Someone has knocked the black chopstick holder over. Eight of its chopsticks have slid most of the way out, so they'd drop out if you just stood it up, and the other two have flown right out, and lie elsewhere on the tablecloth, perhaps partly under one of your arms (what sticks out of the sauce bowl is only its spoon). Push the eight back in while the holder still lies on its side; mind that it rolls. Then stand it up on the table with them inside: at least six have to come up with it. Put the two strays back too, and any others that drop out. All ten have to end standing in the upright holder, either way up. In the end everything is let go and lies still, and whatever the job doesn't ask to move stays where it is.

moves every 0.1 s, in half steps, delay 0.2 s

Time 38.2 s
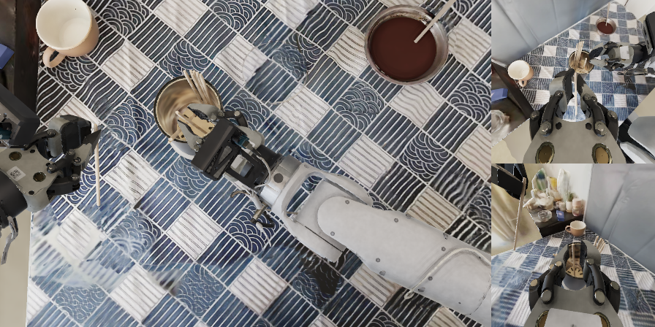C583 R472663286420511559558493581024e594642212 L453641277562545564575491434003e365586179

R559424487500500498508 L515430513529514487498
R571444486500500496514 L511440511525510488498
R571460486499500494510 L507454509519508490498
R571468488497500494506 L509456509517510492498
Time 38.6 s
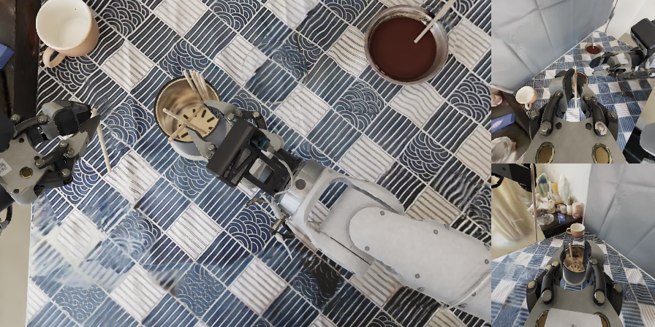C583 R483649282420514558558494581040e604636209 L456626279573525564566499425003e365586178

R547476492e536478471 L505472508512506495498
R547476492502502496509e533478469 L502488504
R557474485497500494509
R565472486497500494506
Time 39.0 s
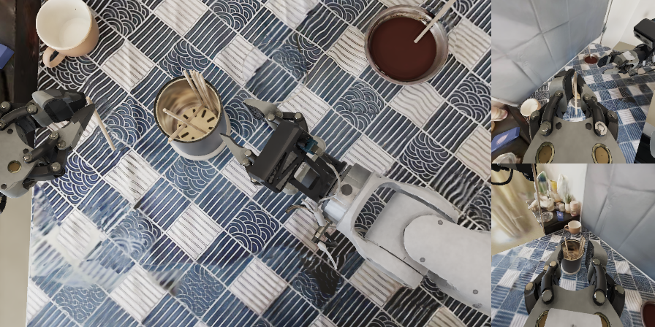C583 R494644279420518557557494582048e613628203 L457622279576518563564502423003e365586178

R549478492
R540482493500500496509
R535484491498500496509
R534482493500502496506
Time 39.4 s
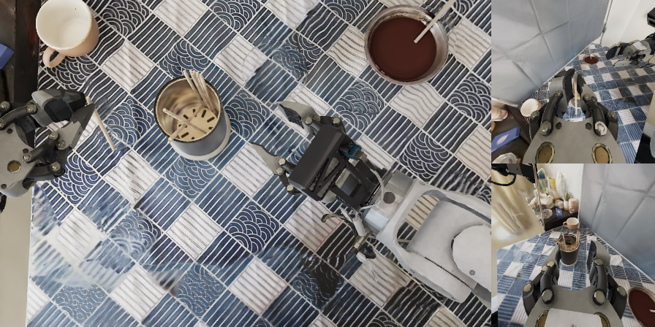C583 R502641277420521557557494582055e619622198 L457622279576518563564502423003e365586178

R528484494
R522488494
R518490496500500498500
R516490497
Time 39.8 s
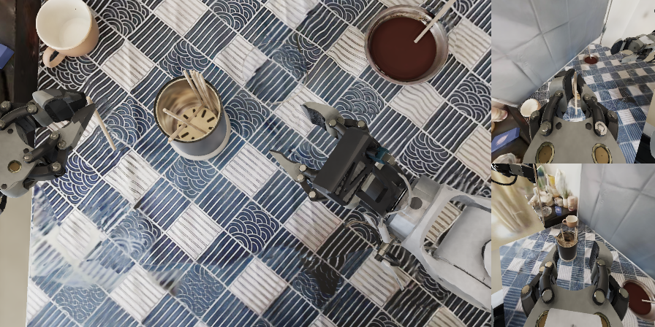C583 R509639276421523558558494581060e623616194 L457622279576518563564502423003e365586178

R514490497
R514488497
R512490497502498498500
R510492497
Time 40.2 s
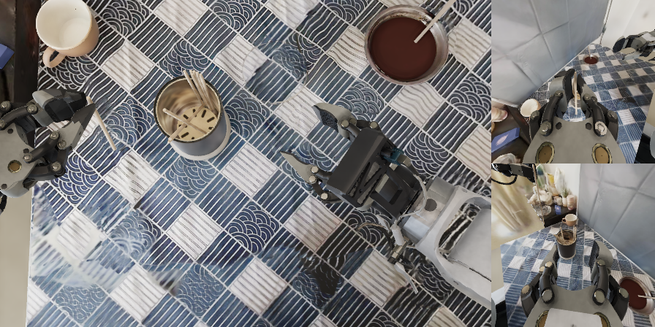C583 R511638276422523557558494581060e624614193 L457621279576518563564502423003e365586178

R506492499
R502494500
R498494500
R498494500
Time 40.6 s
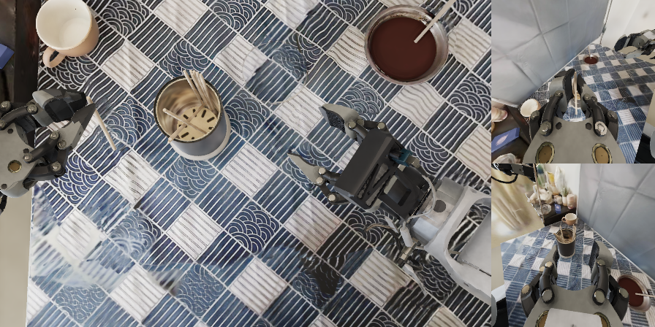C583 R512637275422524557557493582060e625612192 L457621279576518563564502423003e365586178

R500494500
R500494500
R500494498
R500496498
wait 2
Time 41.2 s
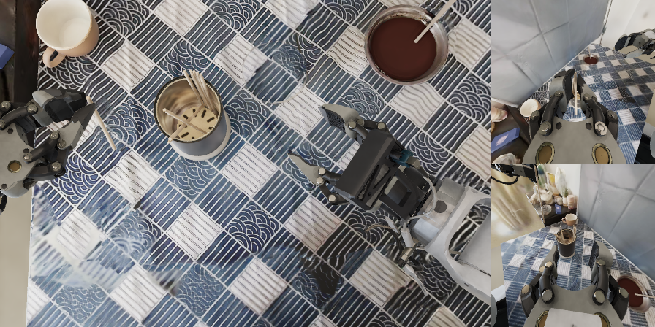C583 R512637275421524557557492582060e625612192 L457621279576518563564502423003e365586180

hold
L516498525496510496498
L533496551493520493498
L531496560495518494498
L531496558495518494498
L535494559493522493498
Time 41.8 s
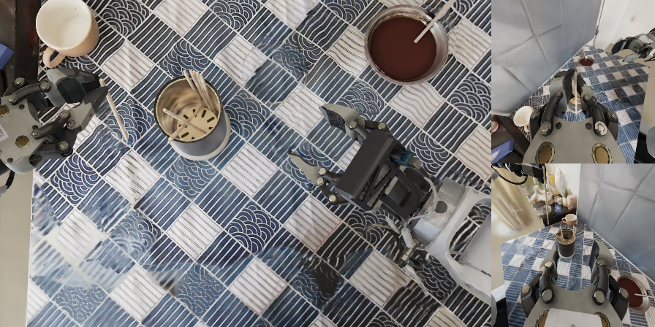C583 R512636275421524557557492582060e625612192 L462621287583517554555496416003e367587191

L531494560494520495498
L531496560494518495498
L533498561493520493498
L531498558495520494498
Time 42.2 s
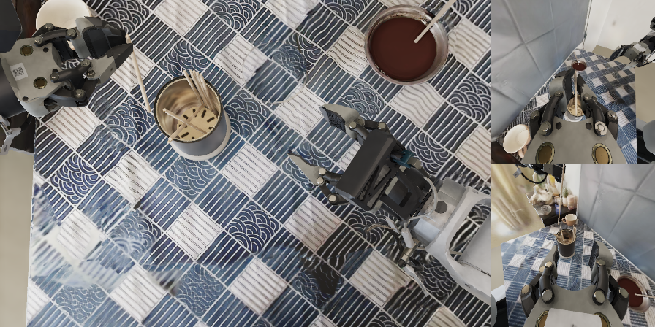C583 R512636275421524557557492582060e625612192 L469619298591514539540488409003e373589208

L524528544495516494498
L519556534495514494498e545544554
L510556519494508499498e531538531
L500552504
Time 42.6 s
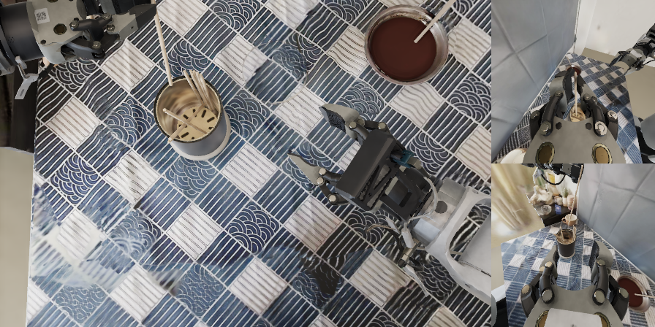C583 R512636275421524557557492582060e625612192 L474623306596511525526484405003e381592222

L495562488
L495562484
L495562486
L495568486
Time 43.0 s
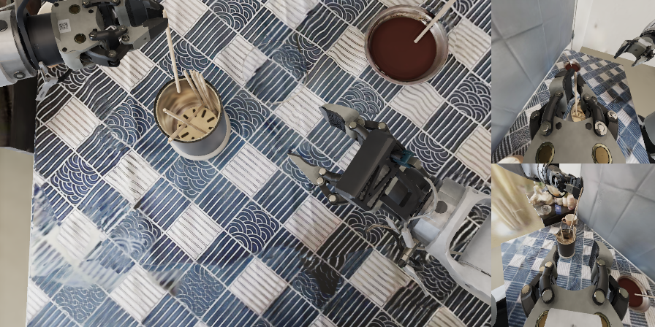C583 R512636275421524557557492582060e625612192 L474635305596510524526483405003e384599224

L495562486
L495558486
L495562486
L494570482
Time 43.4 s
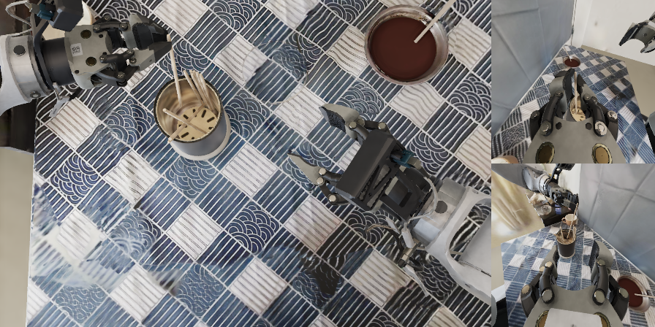C583 R512636275421524557557492582060e625612192 L473645303596510524526483405003e385604224

L495570484
L495562486
L497554486
L497542488
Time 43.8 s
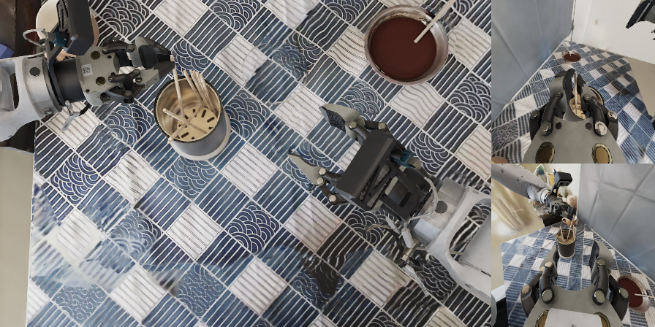C583 R512636275421524557557492582060e625612192 L472658301596510524526483405003e387609224

L497534490
L497520494500500502520
L500510496500500502520
L500506498500500502514
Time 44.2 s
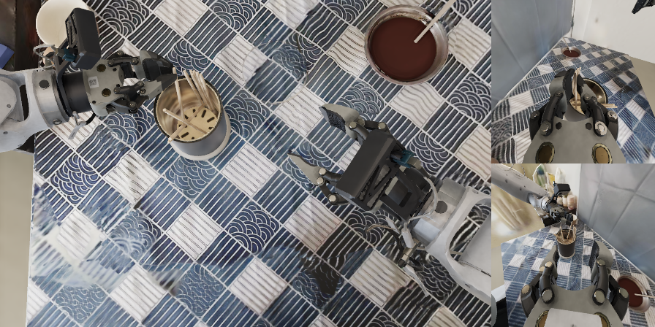C583 R512636275421524557557492582060e625612192 L472663300596511524526483405007e388612224

L500506498
L500504496
L500504496
L498504498
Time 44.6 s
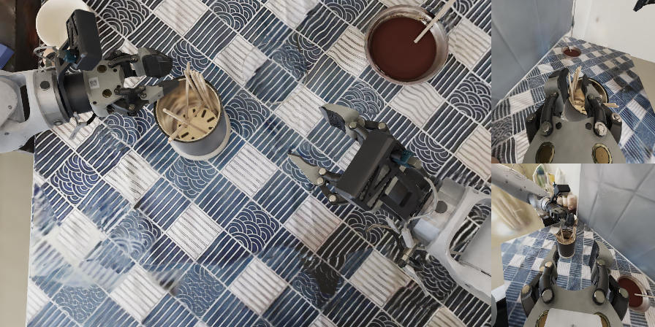C583 R512636275421524557557492582060e625612192 L472663299596511524526483405021e388612224

L492480499500500500505
L486456497500500500505
L478436496500500500509
L471432494500500502507
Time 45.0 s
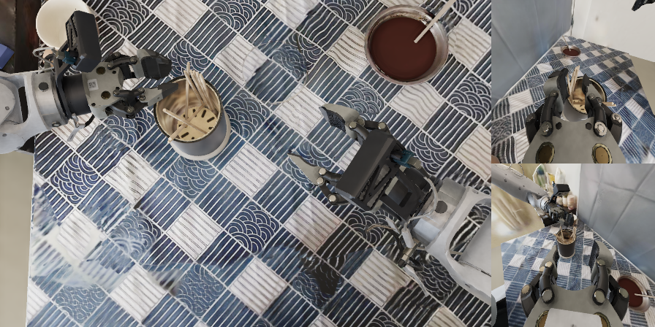C583 R512636275421524557557492582060e625612192 L471660299596512524526483405025e386609222

L453432490501500506513
L438434485499500508510
L429438486499498510515
L428438484499500510511
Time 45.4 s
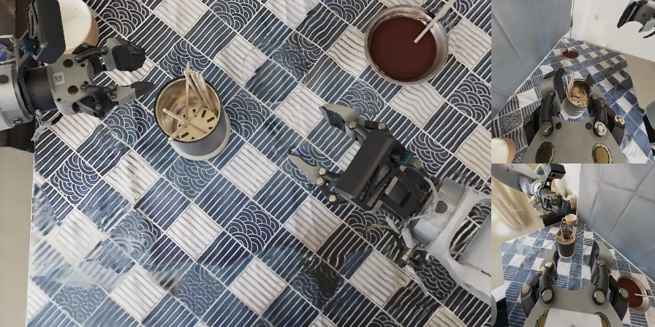C583 R512636275421524557557492582060e625612192 L460646296596517524527482405042e378600215

L428438484499500510515
L428438484499498512511
L459462492501498508506
L486484499
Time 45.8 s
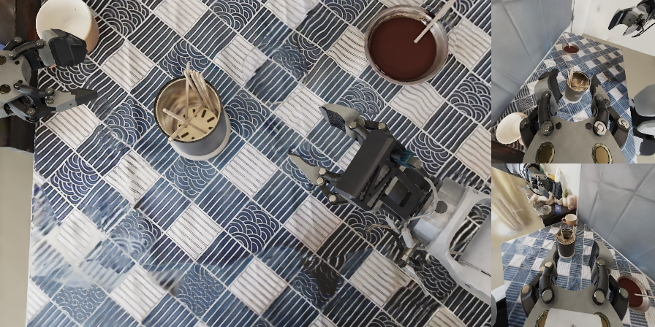C583 R512636275421524557557492582060e625612192 L446635292594524525529483406059e373590209

hold
Le497510494
Le495516492
Le495516490
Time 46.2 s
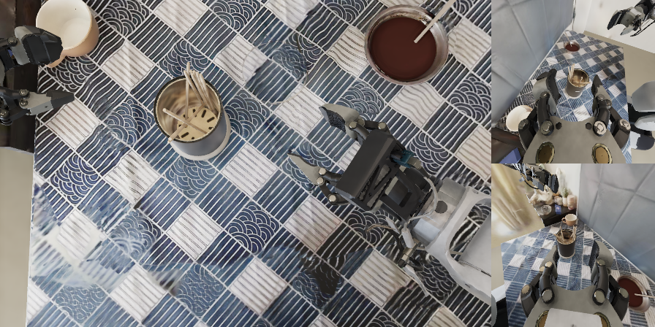C583 R512636275421524557557492582060e625612192 L445634292594525524529483406060e372585208

Le495516490
Le495516490
Le495516490
Le495516490
Le495518490
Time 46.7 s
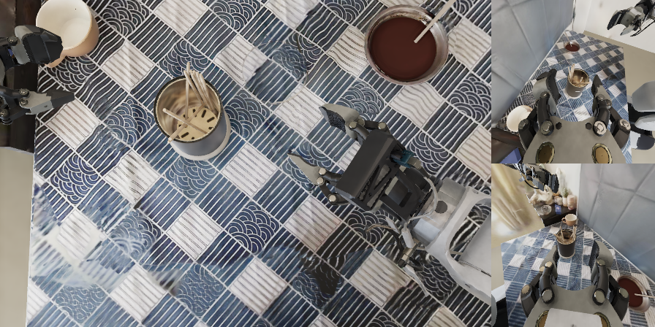C583 R512636275421524557557492582060e625612192 L445634292594525524529483406060e372584208

Le495518490
Le495518490
Le495518490
Le495518490
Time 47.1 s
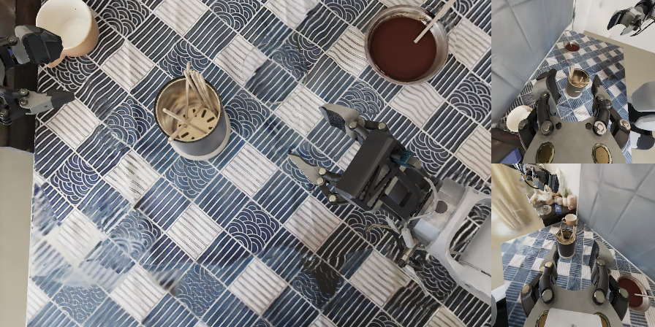C583 R512636275421524557557492582060e625612192 L445634292594525524529483406060e372584209

Le495518490
Le495518490
Le495518490
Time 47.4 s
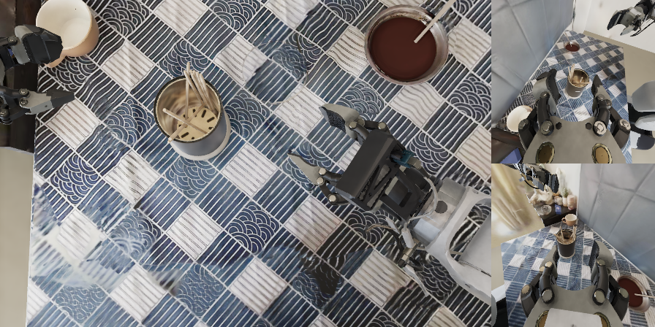C583 R512636275421524557557492582060e625612192 L445634292594525524529483406060e372584209

done
